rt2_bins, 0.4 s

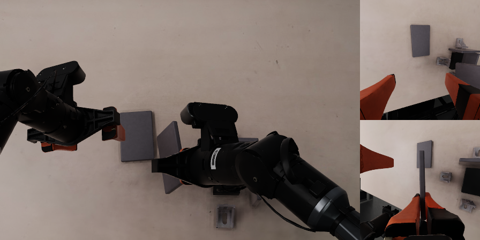R 259 2 183, 20 48 -85, 11 -88 -47, 9. L 321 152 155, 4 -35 -93, 5 -93 36, 91. Camera 60 5 899, 37 0 -93, -1 -100 0

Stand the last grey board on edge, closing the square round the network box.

0 135 113 116 81 122 113 255 138 100 107 162 123 128 20
